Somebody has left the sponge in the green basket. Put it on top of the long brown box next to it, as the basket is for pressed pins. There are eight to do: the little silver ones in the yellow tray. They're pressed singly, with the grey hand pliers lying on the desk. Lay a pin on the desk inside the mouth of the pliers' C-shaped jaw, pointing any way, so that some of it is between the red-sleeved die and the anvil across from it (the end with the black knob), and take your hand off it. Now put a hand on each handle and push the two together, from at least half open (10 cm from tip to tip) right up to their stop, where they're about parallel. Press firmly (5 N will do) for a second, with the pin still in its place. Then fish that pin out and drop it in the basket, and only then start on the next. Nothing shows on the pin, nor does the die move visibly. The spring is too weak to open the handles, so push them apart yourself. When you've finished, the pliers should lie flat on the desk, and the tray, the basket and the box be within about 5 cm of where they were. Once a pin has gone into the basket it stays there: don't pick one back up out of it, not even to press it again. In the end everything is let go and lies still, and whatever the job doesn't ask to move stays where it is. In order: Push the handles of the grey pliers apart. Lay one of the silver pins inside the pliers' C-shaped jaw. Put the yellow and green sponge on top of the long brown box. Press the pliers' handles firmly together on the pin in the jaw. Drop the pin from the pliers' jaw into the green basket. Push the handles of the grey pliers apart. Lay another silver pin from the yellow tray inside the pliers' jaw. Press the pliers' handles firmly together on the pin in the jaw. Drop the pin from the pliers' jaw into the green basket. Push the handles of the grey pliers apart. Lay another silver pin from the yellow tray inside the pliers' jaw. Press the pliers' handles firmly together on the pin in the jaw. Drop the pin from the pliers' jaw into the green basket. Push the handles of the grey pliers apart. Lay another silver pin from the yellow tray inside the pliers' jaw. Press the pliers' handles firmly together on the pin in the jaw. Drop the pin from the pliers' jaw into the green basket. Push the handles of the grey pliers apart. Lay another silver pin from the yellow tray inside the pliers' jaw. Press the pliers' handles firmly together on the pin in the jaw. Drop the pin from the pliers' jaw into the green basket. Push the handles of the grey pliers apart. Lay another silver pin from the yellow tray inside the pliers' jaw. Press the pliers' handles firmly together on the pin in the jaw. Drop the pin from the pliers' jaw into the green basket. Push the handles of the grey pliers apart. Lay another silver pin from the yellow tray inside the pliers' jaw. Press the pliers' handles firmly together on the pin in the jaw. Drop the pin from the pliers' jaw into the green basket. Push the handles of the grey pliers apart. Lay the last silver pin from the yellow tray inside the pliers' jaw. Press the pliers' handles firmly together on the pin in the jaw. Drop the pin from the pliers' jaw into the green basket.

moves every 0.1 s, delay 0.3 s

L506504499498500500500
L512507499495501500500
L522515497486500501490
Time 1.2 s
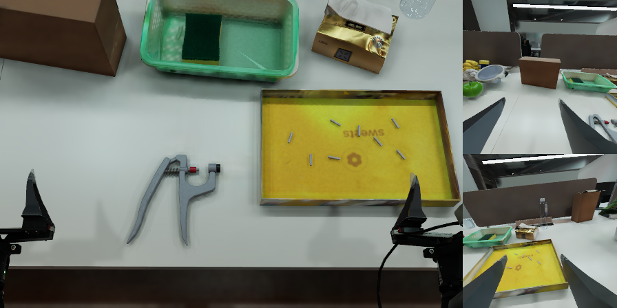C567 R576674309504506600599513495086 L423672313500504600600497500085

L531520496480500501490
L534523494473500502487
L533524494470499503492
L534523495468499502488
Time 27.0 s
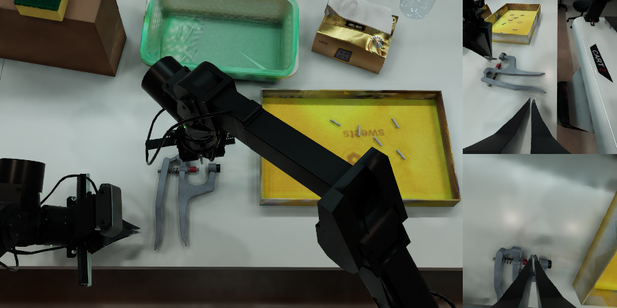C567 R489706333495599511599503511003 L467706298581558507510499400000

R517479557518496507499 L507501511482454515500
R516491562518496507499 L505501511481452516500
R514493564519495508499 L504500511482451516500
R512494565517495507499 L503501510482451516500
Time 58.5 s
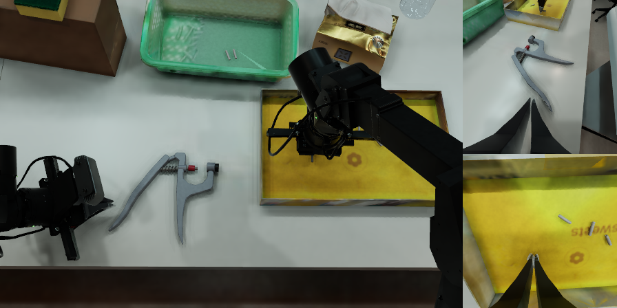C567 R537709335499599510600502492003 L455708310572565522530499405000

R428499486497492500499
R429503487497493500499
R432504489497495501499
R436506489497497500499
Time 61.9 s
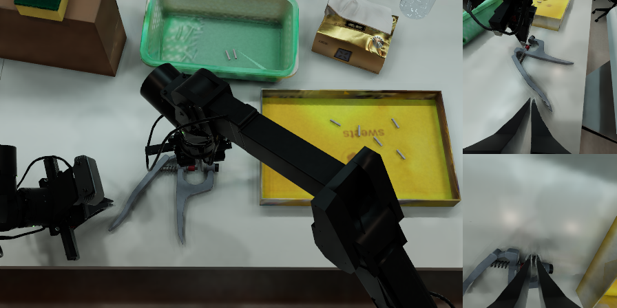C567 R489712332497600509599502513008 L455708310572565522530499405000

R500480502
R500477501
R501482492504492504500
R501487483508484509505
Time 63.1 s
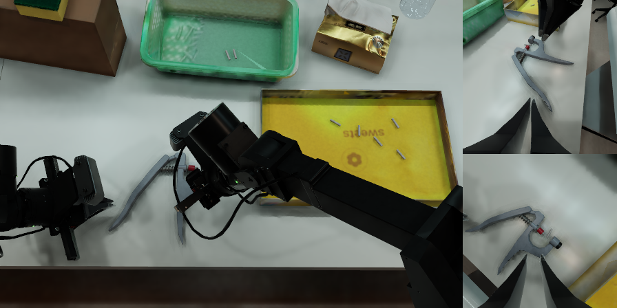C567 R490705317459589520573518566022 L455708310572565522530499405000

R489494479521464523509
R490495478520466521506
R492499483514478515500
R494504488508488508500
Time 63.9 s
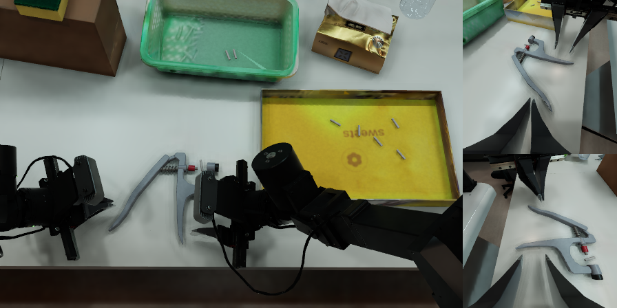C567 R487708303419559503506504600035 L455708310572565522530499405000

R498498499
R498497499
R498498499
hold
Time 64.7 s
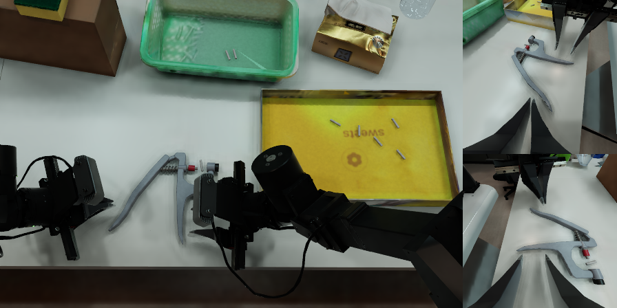C567 R487707303417556502505502600035 L455708310572565522530499405000

R497510500 L503512500
R495511500 L508514498500502500500
R493509500 L512513496501502499500
R495504501 L516508492501507498500
R497501503 L520502489501511496500
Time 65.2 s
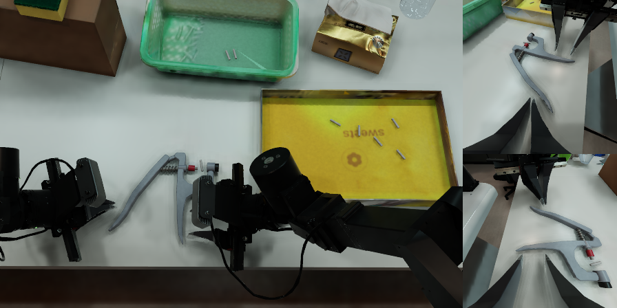C567 R486710303417556502504503600035 L456711310573565521529499404000

R499499504 L524499487501513494500
R499499504 L526497487501513494500
R499499504 L522497491501511495500
R499499504 L518497494501510495500
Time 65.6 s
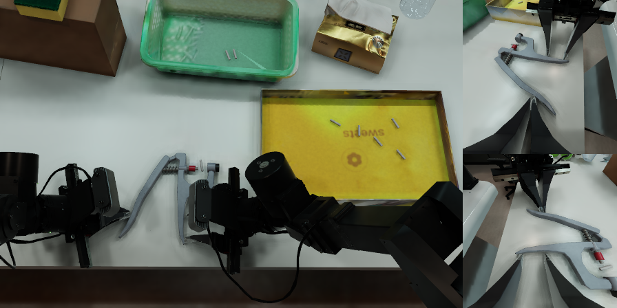C567 R485712302417556501504504600035 L462714307576563515520499402000

R497497501501499501500 L513497495501507495500
R494496497501498502500 L510495494500505495500
R493496495501497503500 L508495495500503495500
R491494494501496503500 L509494494499503494500
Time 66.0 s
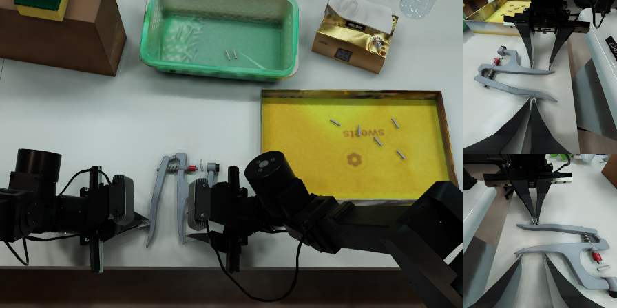C567 R484712303417556502504503600035 L469713304581559505506499400000

R491494494501496503500 L509494495499503494500
R492495494501496503500 L509494495500503495500
R492495494501496503500 L508494495500503495500
R492494494501496503500 L508494495500503495500
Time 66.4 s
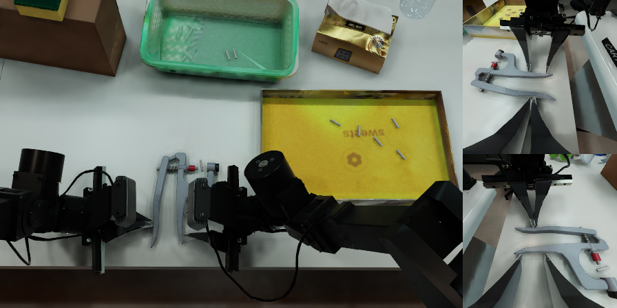C567 R484712303417556502504503600035 L470713303582558503505499400000

R492494494501496503500 L508494495500504495500
R491494494501496503500 L508494495500504495500
R491494494501496503500 L508494495499503495500
R492494494501496503500 L508494495499503495500
R492494494501496503500 L508494495499503495500
R492494494501496503500 L508494494500503495500
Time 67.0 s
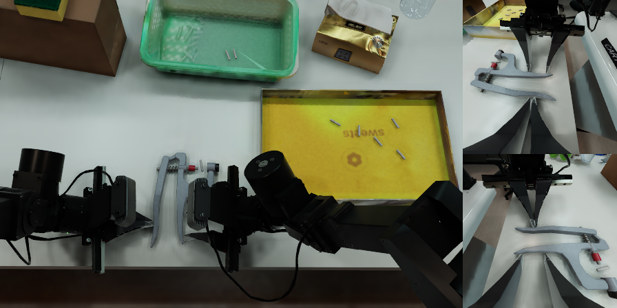C567 R484712303417556502504503600035 L470713303582557503505499400000

R492494494501496503500 L508494495500503495500
R492494494501496503500 L508494495500503495500
R491494494501496503500 L508494495499503495500
R491494494501496503500 L508494495499503495500
R492494494501496503500 L508494495499503495500
R492494494501496503500 L508494494499503495500
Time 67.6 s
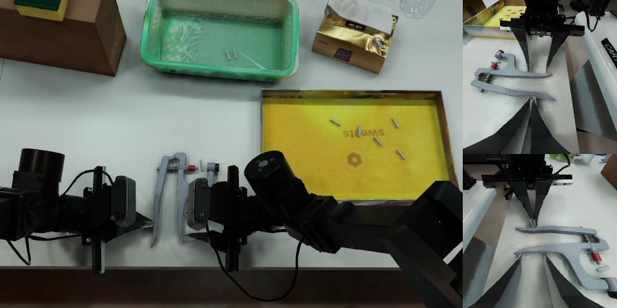C567 R484712303417556502504503600035 L470713303582557503505499400000

R492494494501496503500 L508494494500503495500
R491494494501496503500 L508494495500503495500
R492494494501496503500 L508494495499503495500
R494496496501497502500 L506496496500502497500
R497497498500498501500 L503498498500501499500
R500499499500499500500 L500499499500500500500
R503500500500500499500 L497501501500499501500
R507495500499502499500 L491495497
R511491500498503498500 L485489494
R510482501493513493500 L486484490
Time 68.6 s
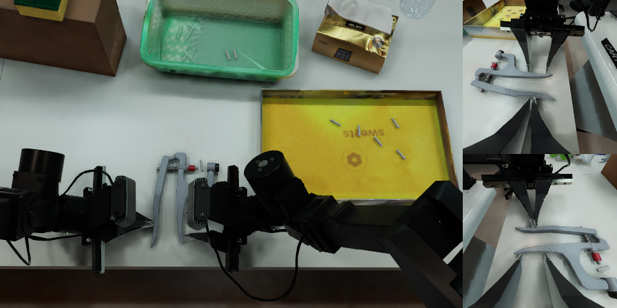C567 R484712303417556502504503600035 L470713303582557503505499400000

R508477501488522487500 L489482486
R506480507484530482492 L494488489
R507488514481535480492 L498495494
R509498519479538478492 L500499498
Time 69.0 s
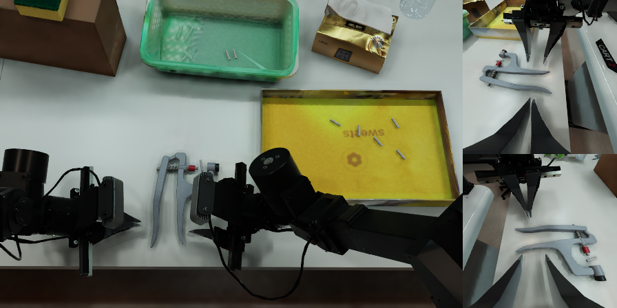C567 R486706303420560507514506599035 L466709301581558504506500400000

R509501521479539478500
R509504522479538478494
R511504522479538478500
R511504523480538479494
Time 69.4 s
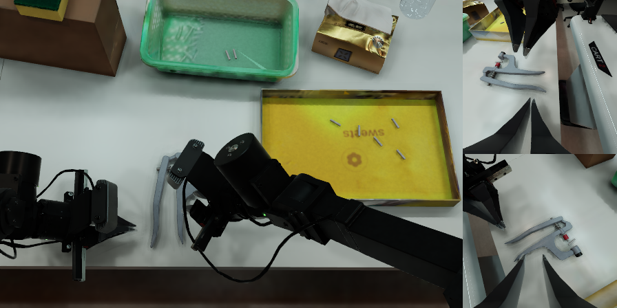C567 R486700310442578522555517582026 L465707299581558504505499400000

R512503523480537479500
R513506523482533480493
R514508524483530481495
R514512518489518487500
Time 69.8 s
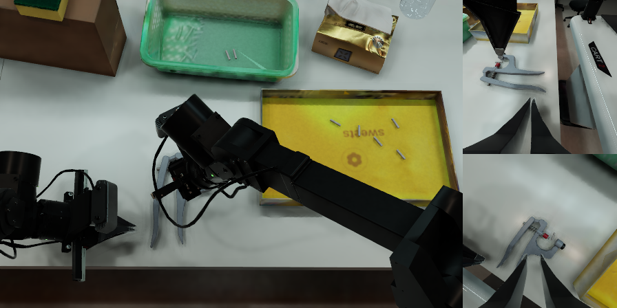C567 R485699321473594521588515544018 L465706299581558504505499400000

R514514510494508492500
R509507503498502496500
R505501501
R505498500
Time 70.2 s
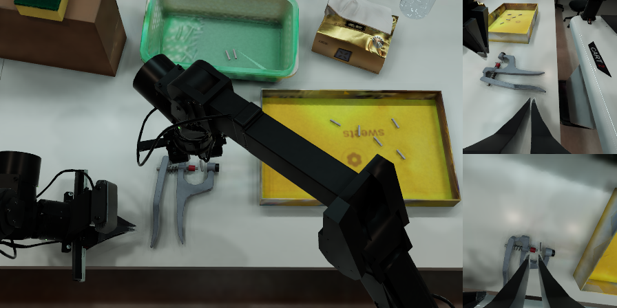C567 R487703330494599510599505514013 L465706299582558503505499400000

R505498500
R505499500
R504499500
R503499500
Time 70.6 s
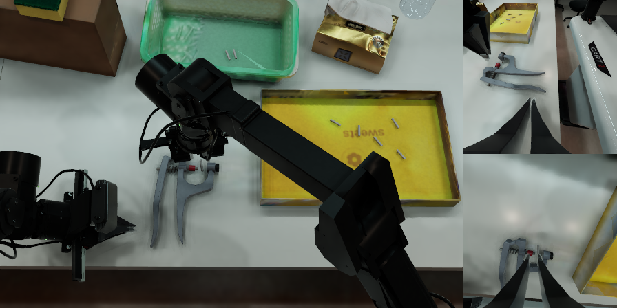C567 R488704331495599509599504513013 L465706299582558503505499400000

R502499499
hold
hold
hold
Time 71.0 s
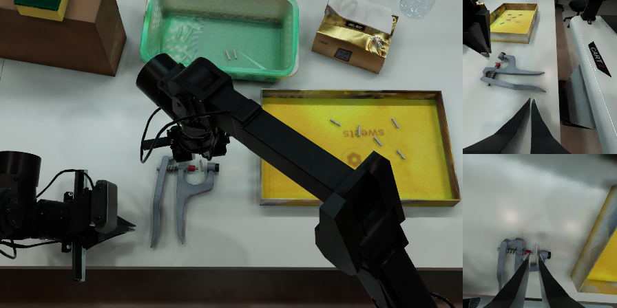C567 R489704331497600509599502513013 L465706299582558503505499400000

hold
R500504501
R500509503500498500500
R500515505
R499520505
R499521503
R499519502
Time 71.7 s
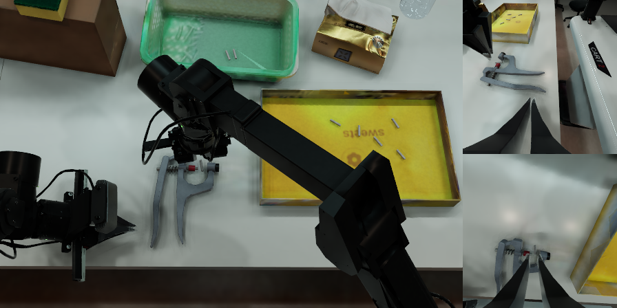C567 R489706331497600509599502513013 L465706299582558504505499400000

R499512501
R498507501
R498504501500499500488
R499504501500499500488
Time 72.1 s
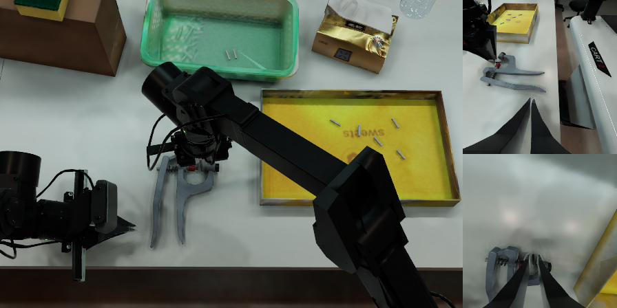C567 R489711331497600509599502514013 L465706299582558504505499400000

R499504501
R499504501
R499503500
R499503500
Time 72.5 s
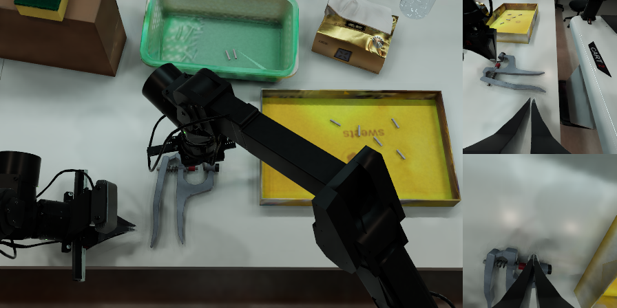C567 R489712332497600509599502514000 L465706299582558504505499400000

R499502500
R499502500
R500494500
R500484500
R502468504502500501500 L502500501498496502500
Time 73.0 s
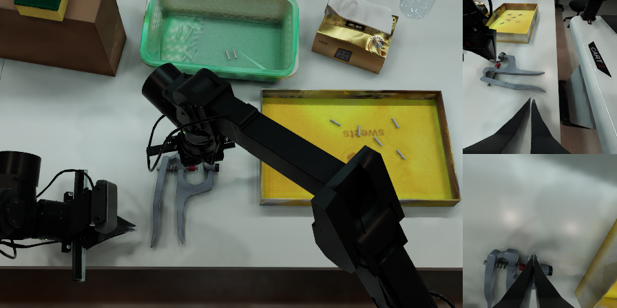C567 R489712332497600509599502515000 L465706299582558504505499400000

R504456508504500502500 L504500502497491504500
R509449522509499504500 L507500504492479509500
R511446534513499506500 L509501507487469512500
R514462547516498508500 L509500510484460514500
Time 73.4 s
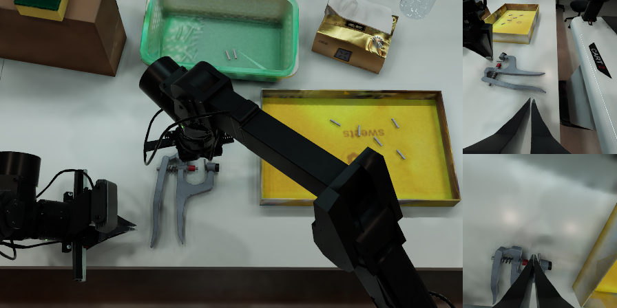C567 R489707333496599510599503515000 L465706299581558505507499400000

R517479555517498508500 L507501511482455516500
R516490562518497509500 L506501511482452517500
R514492565518497509500 L504500511482451517500
R512492565517497509500 L503500510483450517500
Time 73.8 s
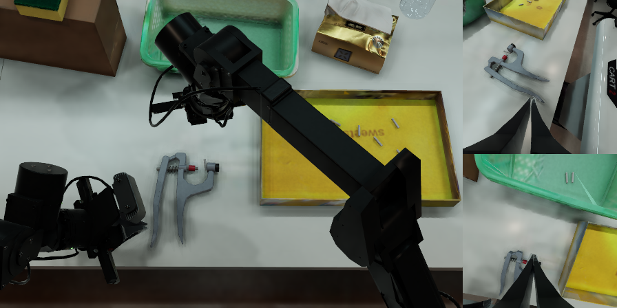C567 R492693346488596525598508517000 L470705299567571521540489409000

R511496565515497508500 L501502509483451517500
R509515554510497506500 L501502507485453517500
R507529542506498504500 L500502506487456517500
R501528525503498502500 L500505506492470512500
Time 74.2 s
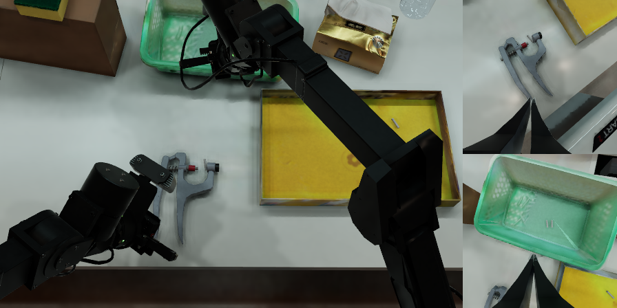C567 R500693371479588543597513521000 L475704302535589530583485447000

R498518514502498502500 L499509505497483507500
R496500508503498502500 L498506504501493504500
R496492506503499503500 L498501505502496503500
R497492504 L498498506503498502500
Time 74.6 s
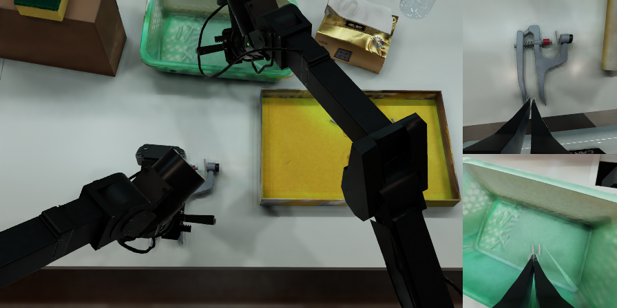C567 R504706384477585546596514522000 L478706303508597523599494488000

R498493503 L497499505503498502500
R498493502 L497500504503499502500
R498493502 L496500504503499502500
R498494502 L498500503
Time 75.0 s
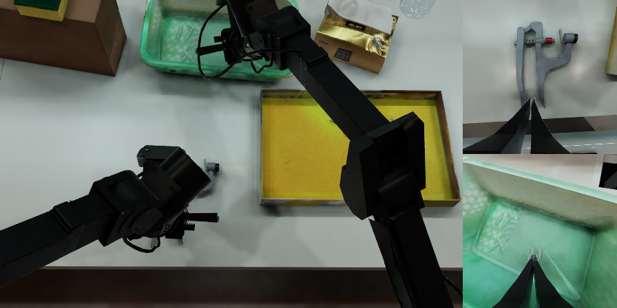C567 R503706385476585547596515524000 L478707303507597522600495492000

R499495501 L499500502
R499496501
hold
hold
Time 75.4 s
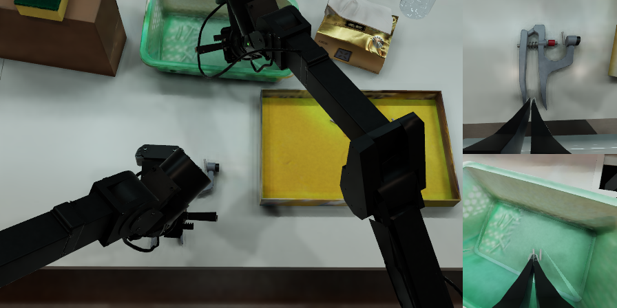C567 R503706385474584548596516524000 L477707304505597524600497492000

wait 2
R500492497499500499514 L499498500502504499500
R499485494498500499505 L498496499503508497500
R497473482496502498500 L496494499508520493500
R494465470493502497500 L495495498511530489500
R489473453488503494507 L494497498515538486500
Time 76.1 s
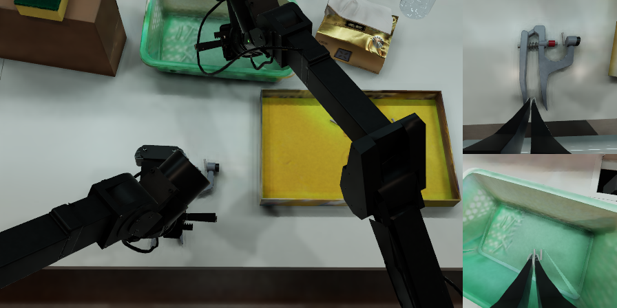C567 R502703386474584548596516524005 L477707303506597525599496490000

R488485441484504492507 L495497498517542484500
R489506433480505490506 L496497498518545483500
R490514432480505490500 L497496498519546483500
R490518436482505490505 L498496496520547483500
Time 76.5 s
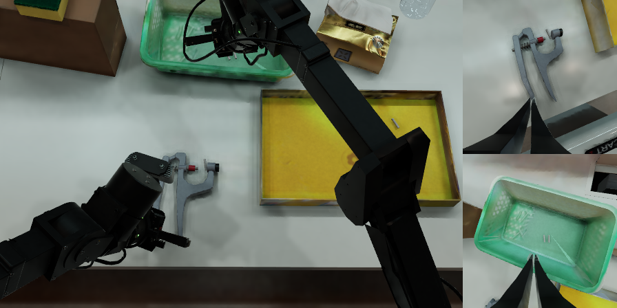C567 R499691375478588542597515521004 L472706302528590532589487457000

R489520438483505490500 L497495495520547483500
R490524441486504491500 L496495494519544483500
R491526443488504492500 L495495492518542484500
R493521462494503496500 L497494492514532487500
